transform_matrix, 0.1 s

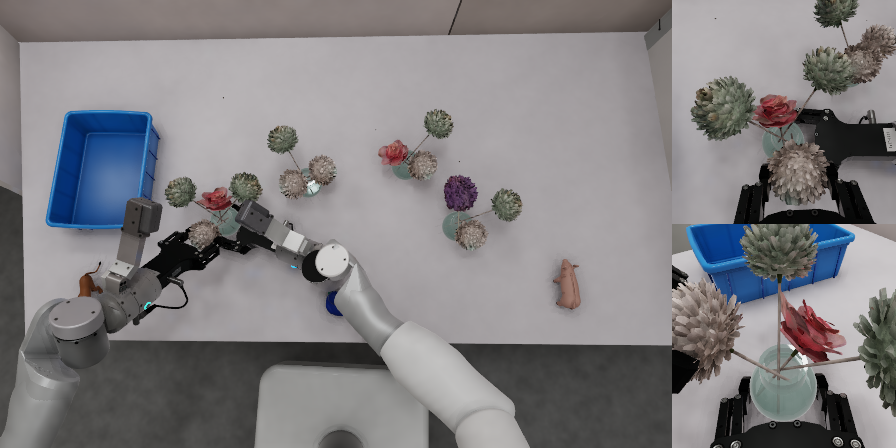R 535 190 21, 44 83 -34, 88 -47 0, 60. L 486 215 103, 63 -40 -66, -37 -91 20, 51. Camera 295 -15 895, 25 -1 -97, -4 -100 0
right matrix: 0.160 0.885 0.438 0.535 0.304 -0.466 0.831 0.190 0.939 0.000 -0.343 0.021; gripper: 0.060
left matrix: 0.682 -0.375 0.628 0.486 -0.126 -0.906 -0.404 0.215 0.721 0.196 -0.665 0.103; gripper: 0.051

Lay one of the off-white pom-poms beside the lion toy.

right matrix: 0.159 0.885 0.437 0.535 0.303 -0.465 0.832 0.190 0.940 0.000 -0.343 0.021; gripper: 0.047
left matrix: 0.680 -0.375 0.630 0.475 -0.128 -0.907 -0.401 0.221 0.721 0.192 -0.665 0.119; gripper: 0.018
